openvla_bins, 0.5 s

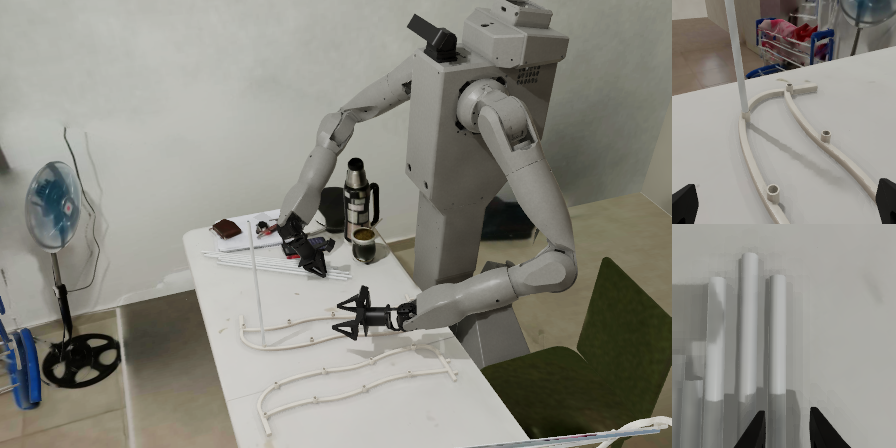R -45 171 2220, 55 74 38, -19 55 -81, 22. L 7 278 1905, -97 3 22, 17 -56 81, 89. Camera 1421, 0 -83 -56

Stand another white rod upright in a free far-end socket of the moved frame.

127 135 130 128 128 128 67 128 128 128 128 128 128 254
